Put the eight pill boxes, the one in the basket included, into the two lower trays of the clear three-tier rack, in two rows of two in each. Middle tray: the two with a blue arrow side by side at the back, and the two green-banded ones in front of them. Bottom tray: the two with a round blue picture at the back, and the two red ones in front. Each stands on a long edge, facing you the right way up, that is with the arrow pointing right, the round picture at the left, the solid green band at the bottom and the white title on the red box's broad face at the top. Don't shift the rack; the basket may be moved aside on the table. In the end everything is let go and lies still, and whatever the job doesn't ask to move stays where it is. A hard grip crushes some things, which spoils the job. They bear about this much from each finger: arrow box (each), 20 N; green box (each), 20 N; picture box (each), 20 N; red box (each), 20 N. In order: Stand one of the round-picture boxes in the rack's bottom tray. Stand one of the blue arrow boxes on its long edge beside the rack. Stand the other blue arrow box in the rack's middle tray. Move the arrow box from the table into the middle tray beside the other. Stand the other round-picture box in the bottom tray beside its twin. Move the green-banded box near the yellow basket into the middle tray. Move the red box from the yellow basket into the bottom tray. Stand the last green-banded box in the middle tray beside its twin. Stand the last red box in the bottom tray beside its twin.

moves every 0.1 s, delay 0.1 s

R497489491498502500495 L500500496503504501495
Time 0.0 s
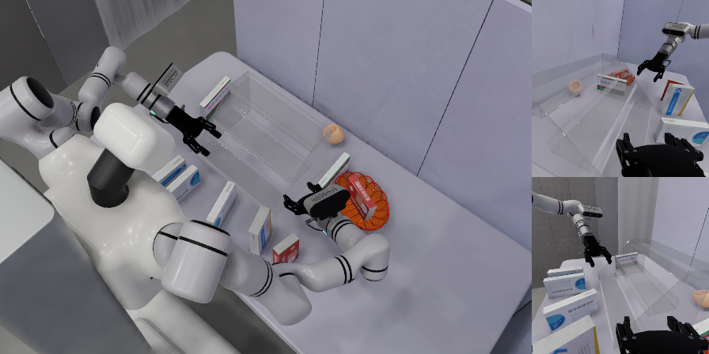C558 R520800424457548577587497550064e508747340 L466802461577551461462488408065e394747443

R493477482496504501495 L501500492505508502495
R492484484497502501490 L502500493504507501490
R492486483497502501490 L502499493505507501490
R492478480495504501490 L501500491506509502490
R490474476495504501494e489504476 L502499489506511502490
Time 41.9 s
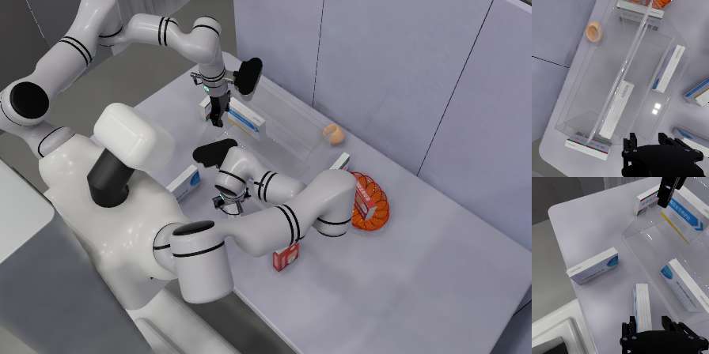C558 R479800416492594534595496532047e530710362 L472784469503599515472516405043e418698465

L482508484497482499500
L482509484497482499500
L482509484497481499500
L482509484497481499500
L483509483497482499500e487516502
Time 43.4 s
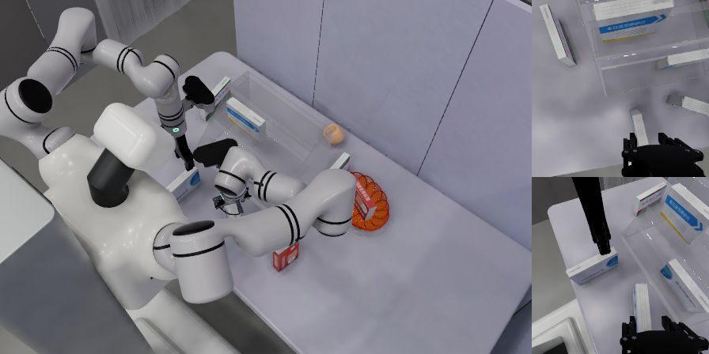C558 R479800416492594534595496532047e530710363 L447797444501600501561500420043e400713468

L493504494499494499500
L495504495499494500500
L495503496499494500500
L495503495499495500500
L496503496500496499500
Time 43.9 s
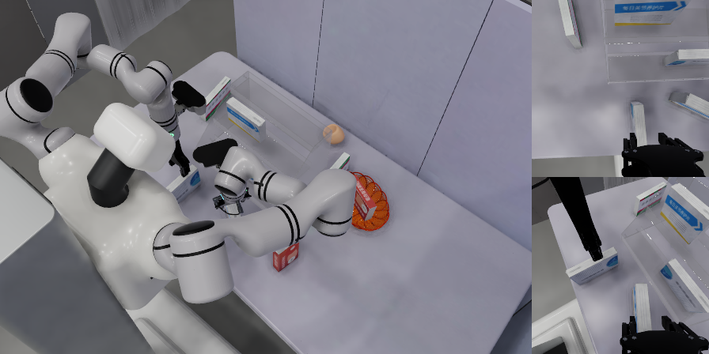C558 R479800416492594534595496532047e530710363 L444799440502600498570497429043e397716467

L496503497500496499500
L496503496499496500500
L497502497499496500500
L498502497500497500500
L499501498
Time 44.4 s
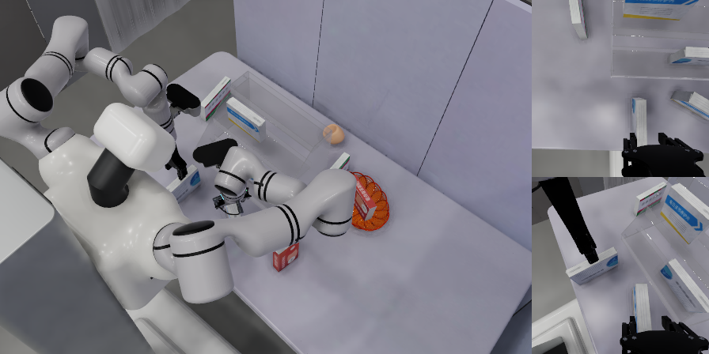C558 R479800416492594534595496532047e530710363 L442801439503600498575497434043e395718467

hold
hold
hold
R500510503
R499520505
R496525505500500501495
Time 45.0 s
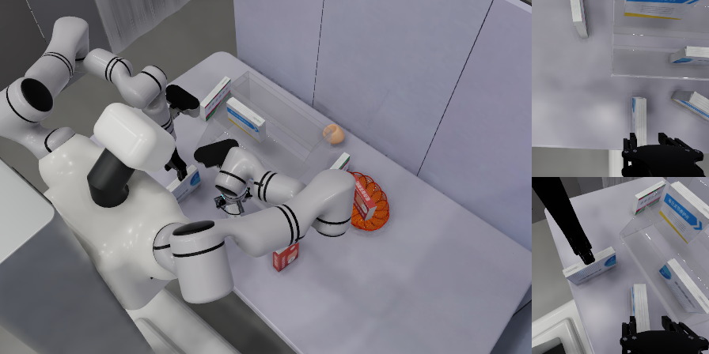C558 R480803417493594534595495532047e529711363 L442801438503600498575497434043e395718467

R494525505500500501495
R495520504500500501490
R495515502500499501491
R496508501500499501490
R497503500500500501490e498508496
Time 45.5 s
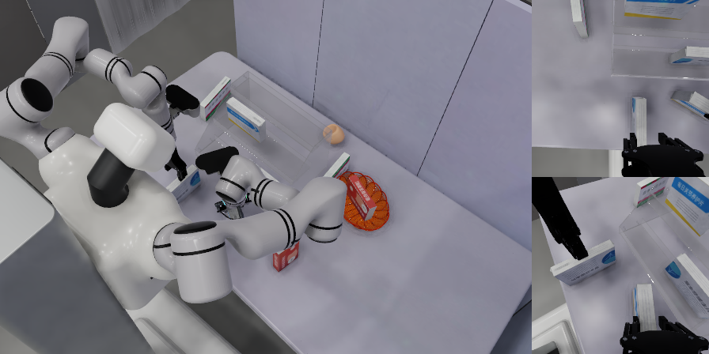C558 R479813419493594534595495532035e527717363 L442801438503600498575497434043e395718467

R497500500500500500490e499507496
R498500499500500500490
R498500500500500501490
R498500500500500501490
R500500500500500500490
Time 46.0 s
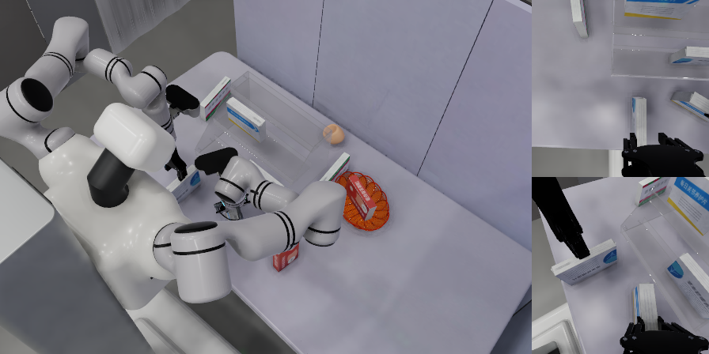C558 R479813419493594534595496532024e526719362 L442801438503600498575497434043e395718467

R500500500500500500495
R500500500500500500495
R499495500500500500495
R499489500500500500505
R500479501
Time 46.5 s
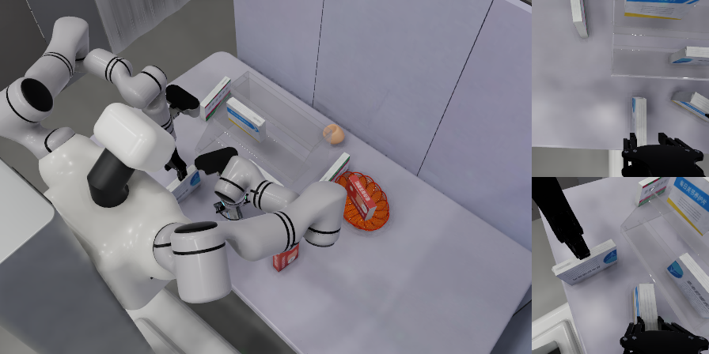C558 R478812419492594534595496532024e526719362 L442801438503600498575497434043e395718467

R502472501
R502482502
R502494501
hold
hold
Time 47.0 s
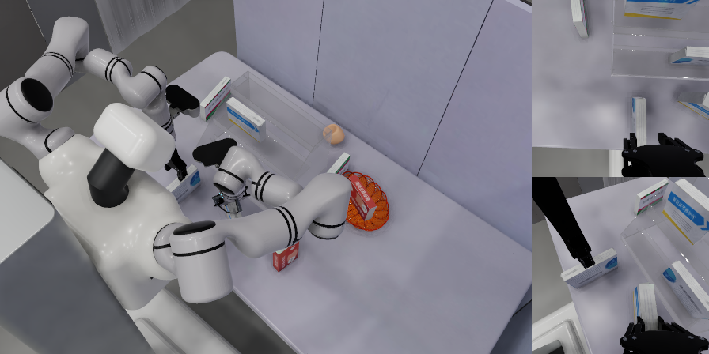C558 R478804419492594534595496532024e528713363 L442801438503600498575497434043e395718467

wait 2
R500488500501495499500
R499476499502491498500
R502465503503487497500
R504460505503484496500
R510459515503483496500
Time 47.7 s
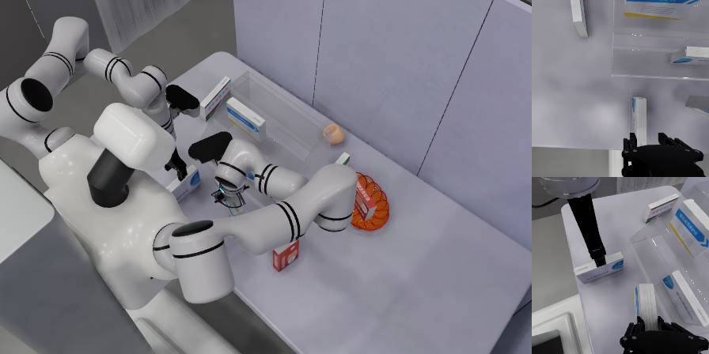C558 R478794419490593535589492546023e530706363 L442801438503600498575497434043e395718467

R514462521503483496500
R520474528502488498500
R520485530501491499500
R518490528501493500500
R517495527501494501500
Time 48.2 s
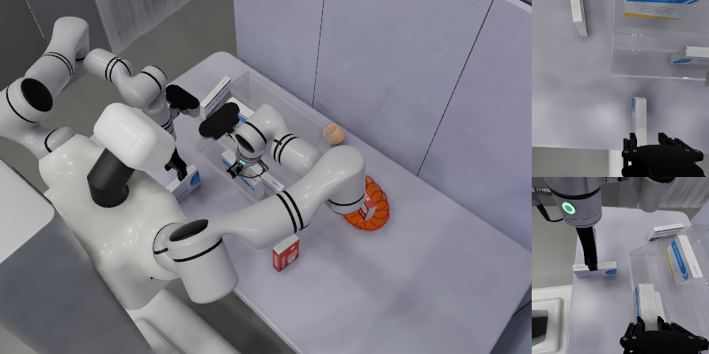C558 R487781430486593535573486567023e532692363 L442801438503600498575497434043e395718467

R520500528500496500500
R520502527500497500500
R518502524
R518503520501500500500
R515503516
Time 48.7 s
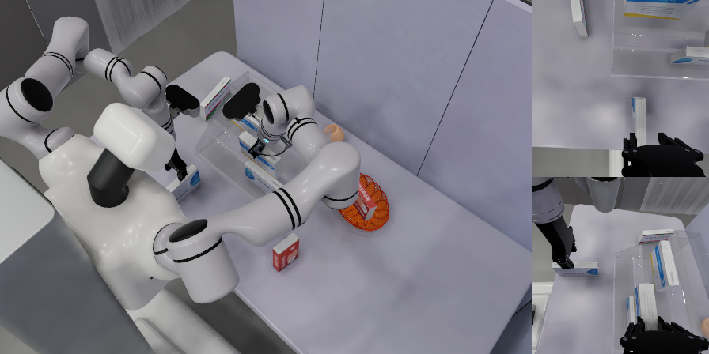C558 R498781444485593535568485572023e530693367 L442801438503600498575497434043e395718467

R511502513501499499500
R510503510
R507504508
R506504506
R503503505501500500500
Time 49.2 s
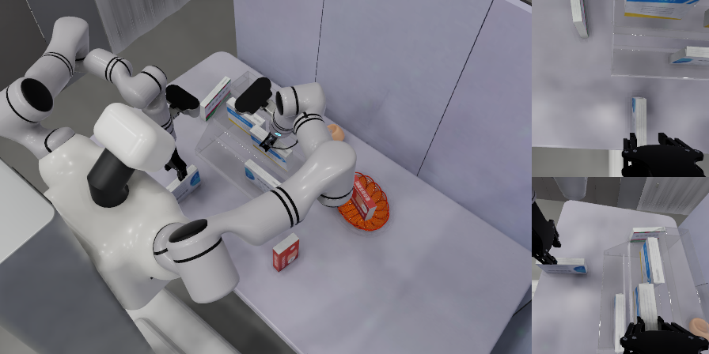C558 R504782449486592536567483572023e529696369 L442801438503600498575497434043e395718467

R503503505
R503503505
R504503504
R503503503
R503502503
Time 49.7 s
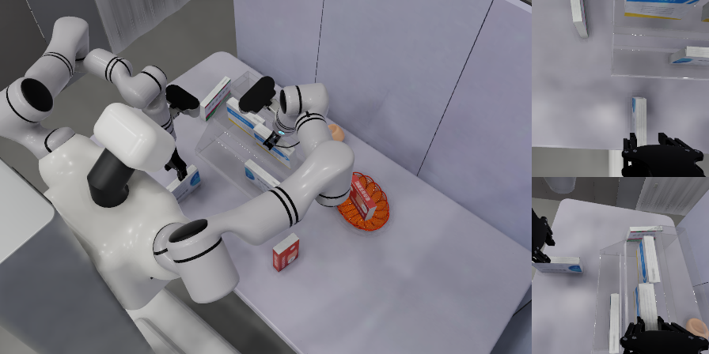C558 R506784451486592536567482572023e528697370 L442801438503600498575497434043e395718467

R501502501
hold
hold
hold
R503509504
R508517509
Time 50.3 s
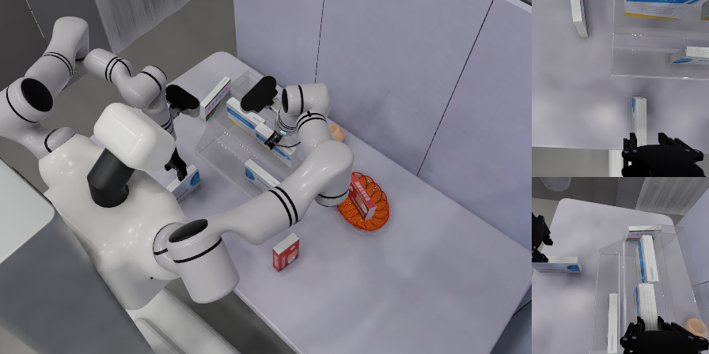C558 R507784452486592536567482572023e528698370 L442801438503600498575497434043e395718467

R507520508
R503520506
R501513503
R500506501
R499502501501500500514
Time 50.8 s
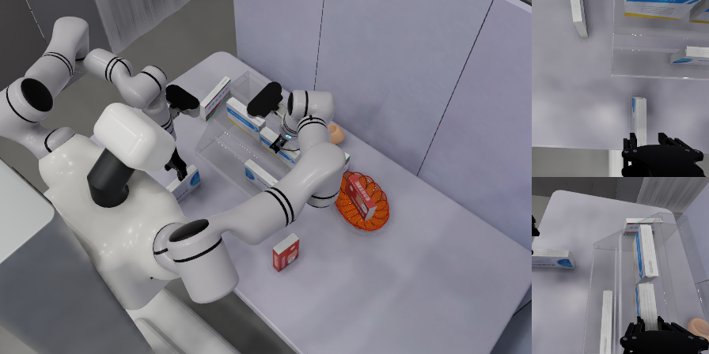C558 R510792455486592536567482572023e525704373 L442801438503600498575497434043e395718467

R500501501501500500506
hold
hold
hold
hold
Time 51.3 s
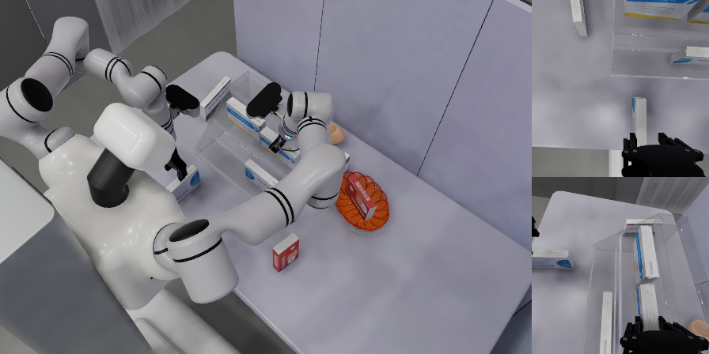C558 R509793455485592537567482572029e525704373 L442801438503600498575497434043e395718467

hold
R501496500
R501492500
R500484500
R499477502
R500471503
R500469502
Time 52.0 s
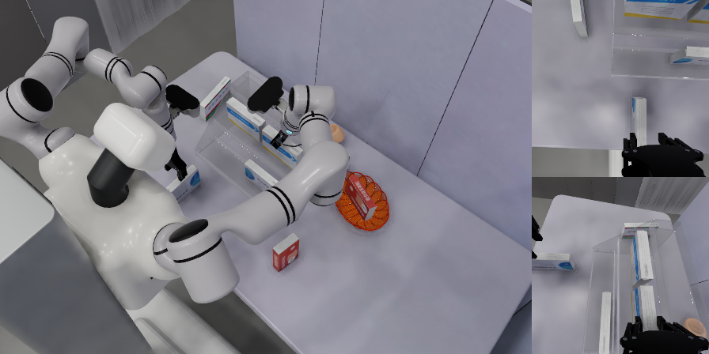C558 R510786455486592537567482572029e526700372 L442801438503600498575497434043e395718467

R500480502
R499492501
R498499500
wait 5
R503499495499506501500 L500511500
R507499490499511502500 L500521500
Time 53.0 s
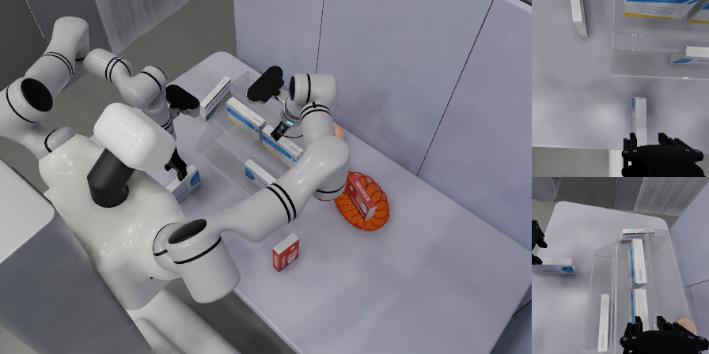C558 R510779455486592537568482571029e527696371 L442801438503600498575497434043e395719467

R515500484500515502500 L500526499499499500495
R518500482500518503500 L501526498499499499495
R519500481500519503500 L500521499500500500490
R519501481500519502500 L500516499500500500491
R519502481499518502500 L501509499500500500490
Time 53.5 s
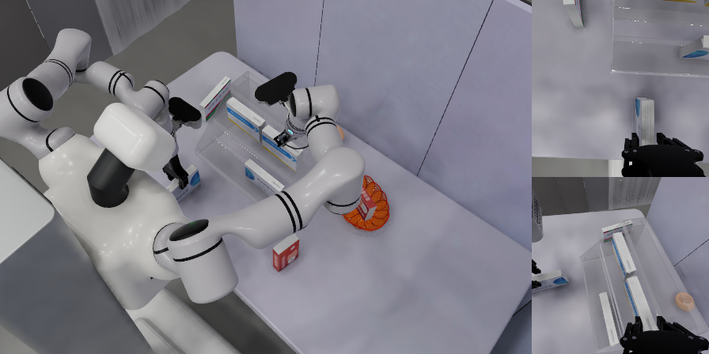C558 R515779448492591540587488547029e532694363 L442812438503600498575497434035e394724464

R518503481499518503500 L500504499499500500490
R517504482500519503500 L500501500500500500490
R517506481500519503500 L500500500500499500490
R518506482500518503500e506505484 L500500501500499500490
R518508483499518503500e505507486 L500500500500500500490
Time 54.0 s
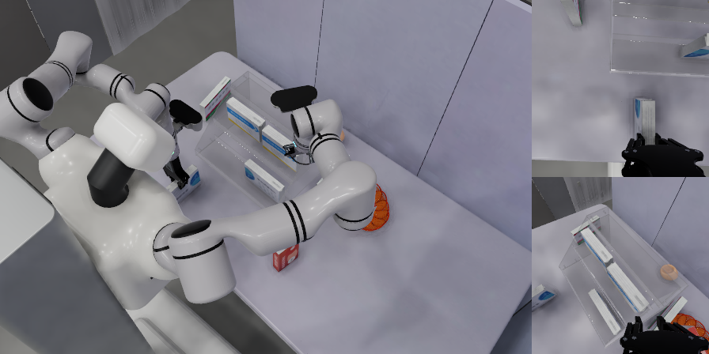C558 R523781439500591540599494514029e536692356 L442814438503600498575496435020e393725464

R516510485499519503500 L500500500500500500491
R515511486499519503500 L500500500500500500495
R515514489499518503500 L500500500500500500495
R516516491499518503500 L500500500500500500495
R513519495499518503500 L500495500500500500505
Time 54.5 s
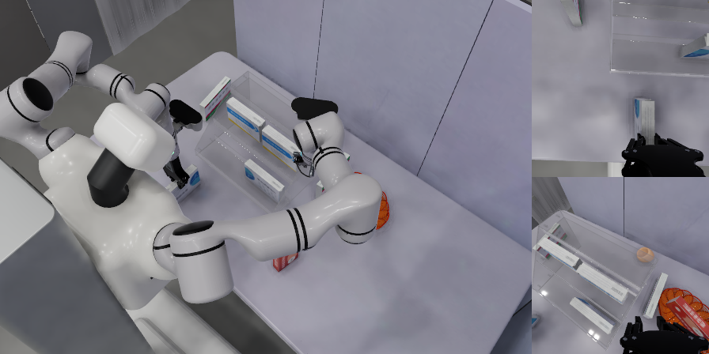C558 R530785433507592538598501480029e537696352 L442814438503600498575496435019e394725464

R513522499499518503500 L500489500
R510523503499517503500 L500481501
R508521504499514502500 L500479502
R505517505499511502500 L500481502
R502509503499505501500 L500490501
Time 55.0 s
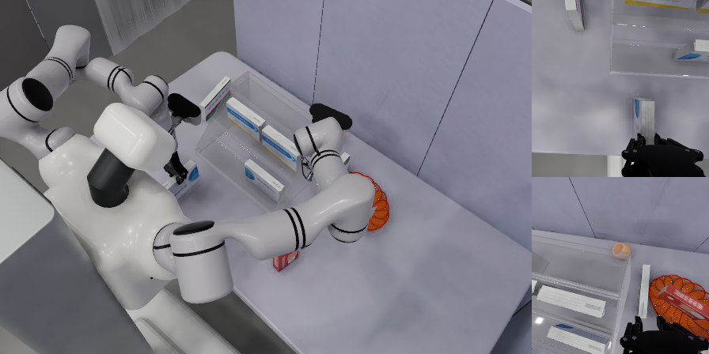C558 R536795434514593534587505451029e535702356 L442807437503600497576496435019e394722465

R502508503499504501500 L500496501
R503509504500505501500
R502509504500505501500
R501507503500504500500
R501505503500504500500
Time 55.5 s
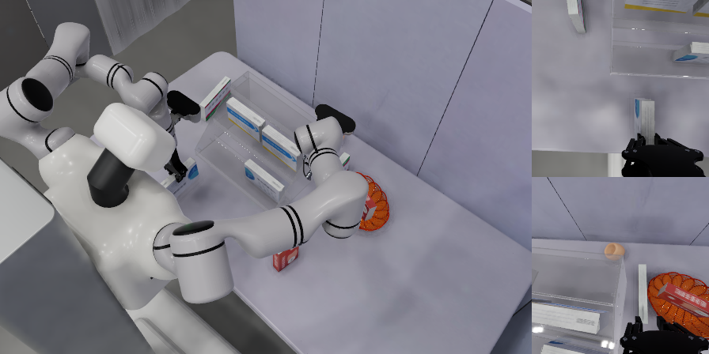C558 R538799436515593532582506443029e533705359 L442805438503600498575496434019e394721466

R501505503500503501500
R502506503499503501500
R501505503500503500500
R499503503
R500502501
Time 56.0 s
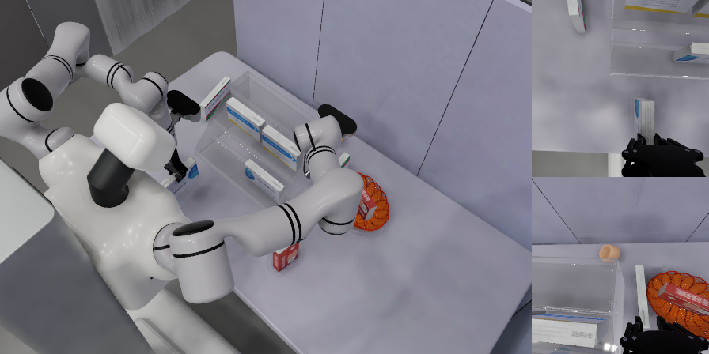C558 R539802437517594531578507438029e531707362 L442805438503600498575496434019e394721466

hold
hold
hold
L501498500500495500500
L502496500500489500500
L504494499500485500500
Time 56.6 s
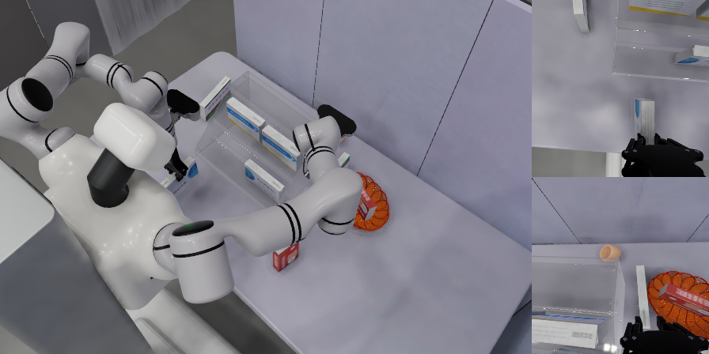C558 R539802437517594531578507438029e531707362 L442805438503600498579497439019e395721466

L505494497500483500500
L506494497500483500500
L505493498500483500500
L506493499500482500500
L505494498500482500500
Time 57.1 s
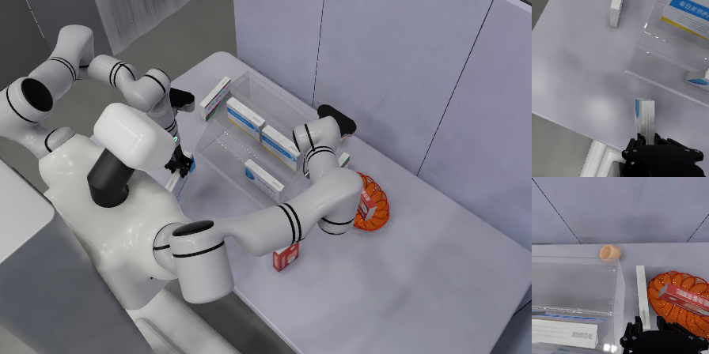C558 R539802437517594531578507438029e531707362 L445801438503600500595497468019e397722465

L506494498500482500500
L506494499500482500500
L507495499500482500500
L507495499500482500500
L508496500500482500500
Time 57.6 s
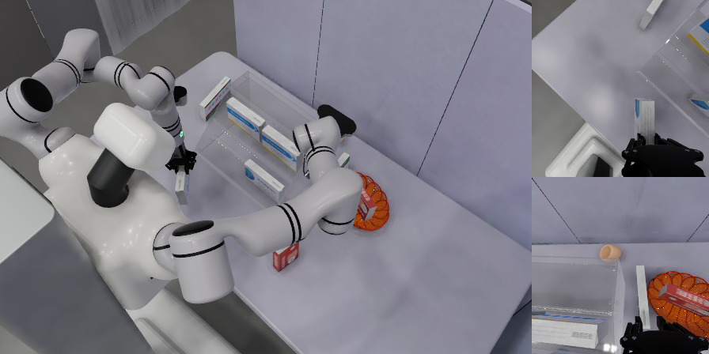C558 R539802437517594531578507438029e531707362 L448798437503600501600497502019e401724463

L509496501500482500500
L510498502500482500500
L511499503500482500500
L512501506500482500500
L514503508500482499500
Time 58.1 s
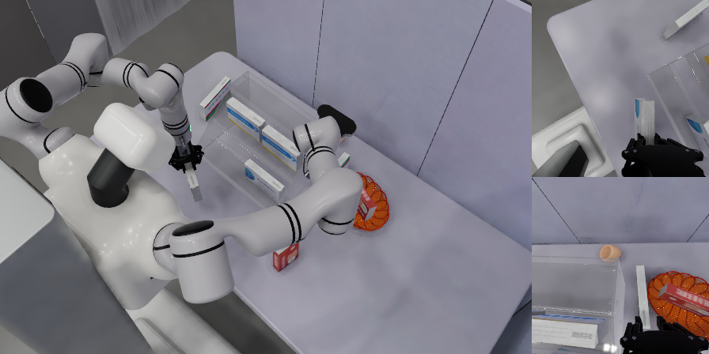C558 R539802437517594531578507438029e531707362 L452796439503600502593497536019e406725462

L517505515500482498500
L520507521500482498500
L521507527502484497500
L521507529503488497500
L519506528503490497500
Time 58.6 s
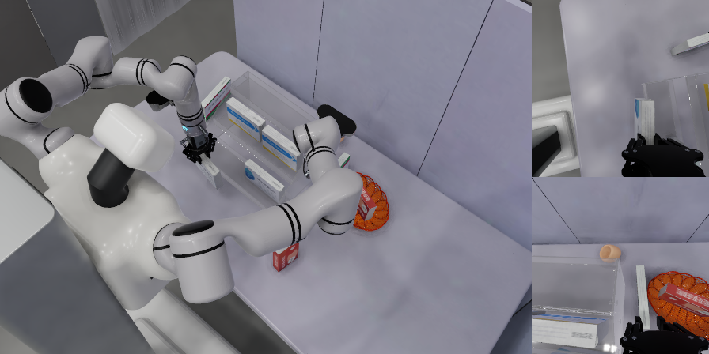C558 R539802437517594531578507438029e531707362 L461799449505600505578493562019e408726460

L518507528503492497500
L518509528503493497500
L515512525503495497500
L513515519503496498500
L508519512
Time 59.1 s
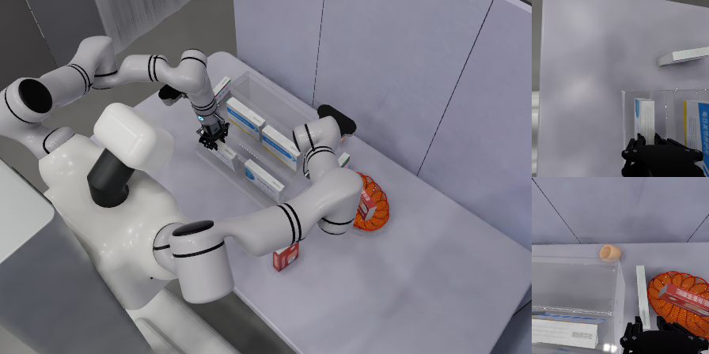C558 R539802437517594531578507438029e531707362 L469804463509599511569486571019e410726460

L507520507
L505517504
L504514503
L502510502
L500506500
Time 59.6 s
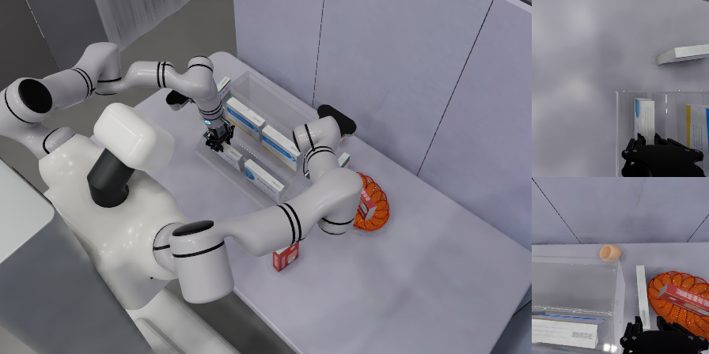C558 R539802437517594531578507438029e531707362 L472811466509599512568485572019e412728458

L500503500500500500514
L499502500500500500506
hold
hold
hold
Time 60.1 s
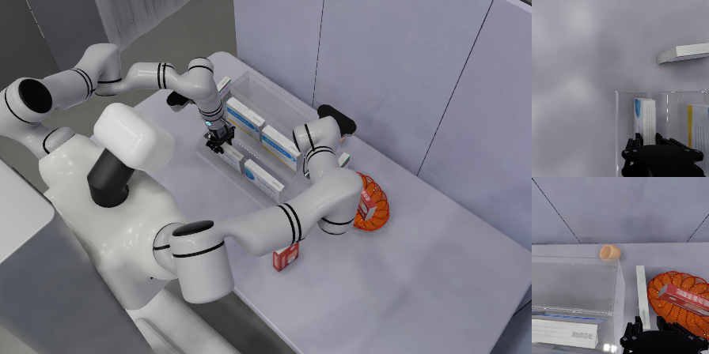C558 R539802437517594531578507438029e531707362 L472812466509599512568485572025e412728458

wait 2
L500497500
L500492500
L501484500
L501478502
L502472502
L501469503
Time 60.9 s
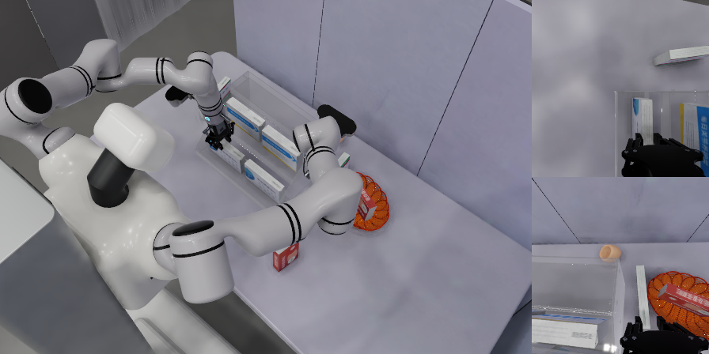C558 R539802437517594531578507438029e531707362 L472806466509599512568485572025e412726459

L502480502
L501492502
hold
hold
hold
R501510502 L496496504501505501517
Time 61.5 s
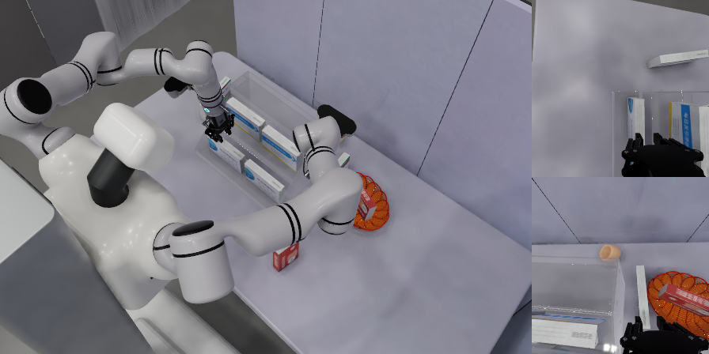C558 R539802437517594531578507438029e531707362 L473800467509599512568485572025e413722461

R502520504 L493494509502510501517
R501526504 L490492514503514502511
R500525505 L487492516503516503500
R499521505 L487490517503516503500
R499516504 L487491517503516503500
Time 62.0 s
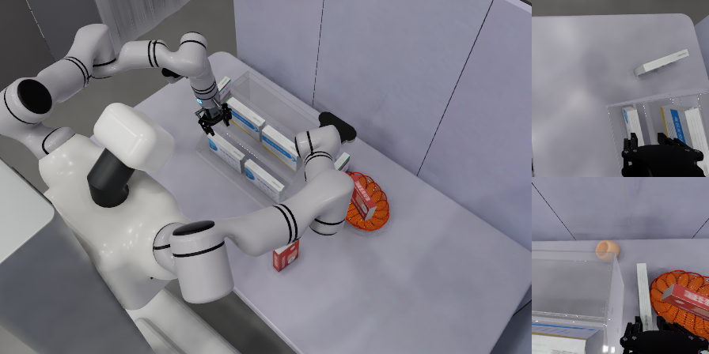C558 R540812439517594531578506438029e528713364 L469796472509599514583485554041e409719463

R499508502500500501495 L487491517503517503500
R498502500500500501495 L487491517503517503500
R499500501500500500490 L488491517503517502500
R500499501500500500490 L488492516503517502500
R500499501500501500490 L487493517503517503500
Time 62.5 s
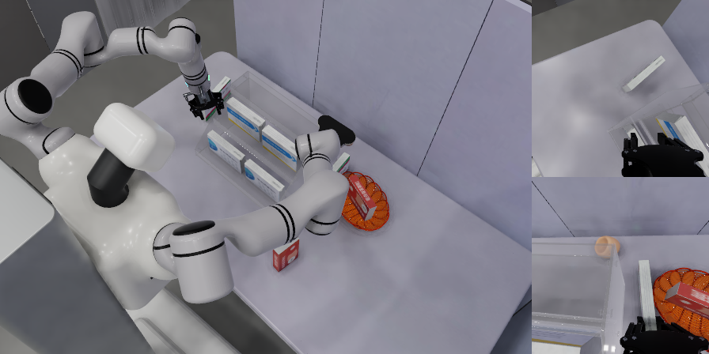C558 R540815440516594531578507438021e526715366 L463791480509598516596487523041e404714467

R499499501500500500491 L487494517503517503500
R500499501500500500492 L489496518504516503500
R500499501500500500495 L489497518504516503500
R500500501500500500495 L492500518503517503500
R499500500500500500505 L492502520503517503500
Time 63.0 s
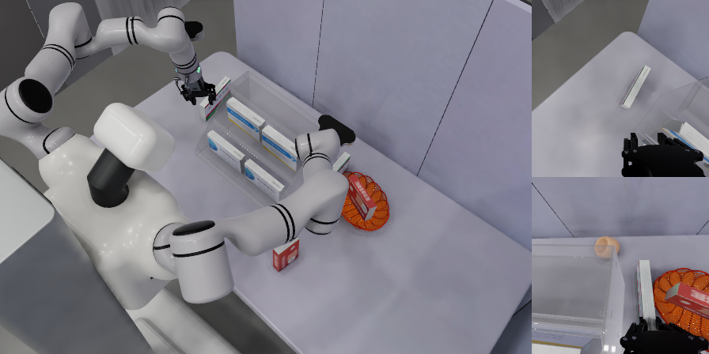C558 R540815440517594531578506438016e526715366 L458789489509598519599492491041e398710469

R499495500 L494507522503516503500
R500489500 L496511524503516503500
R503481500 L500515525503515503500
R502478500 L503516523503513502500
R502480501 L505513517503510502500
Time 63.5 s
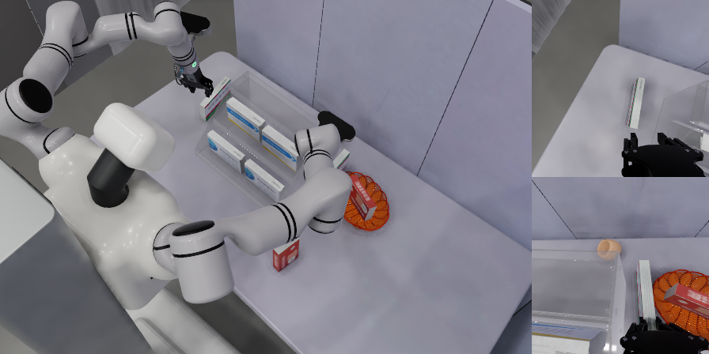C558 R539810440516594531578507438016e527712365 L456794501510597522592499461041e397710469

R502489500 L505511513502507501500
R502496500 L505510511501506501500
L504509509501505501500
L505507506501504500500
L504505505501504500500
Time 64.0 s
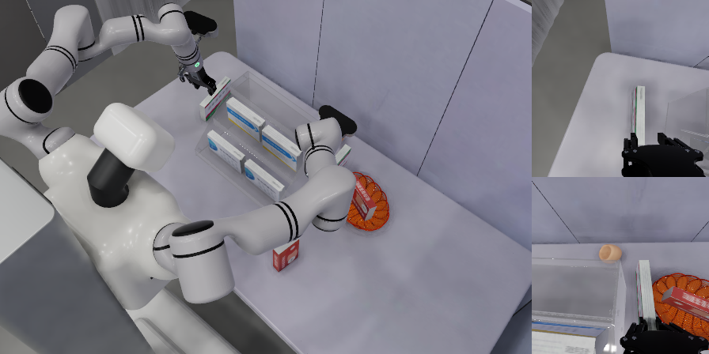C558 R540806440516594531578507438016e529710365 L458799507511597524587503450041e400712469

L502505505500503501500
L502504504500502501500
L503504503500502500500
L503504503501503500500
L502504503
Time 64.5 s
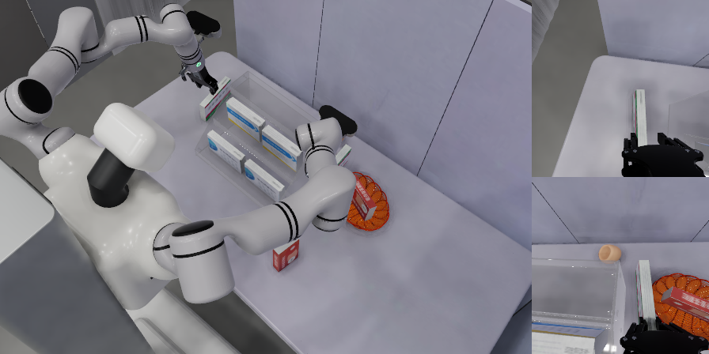C558 R540806440517594531578507438016e529710365 L459801510511596524584504446041e402712468

L501503501
hold
hold
hold
R497486494501498499500
R494473489502497498500
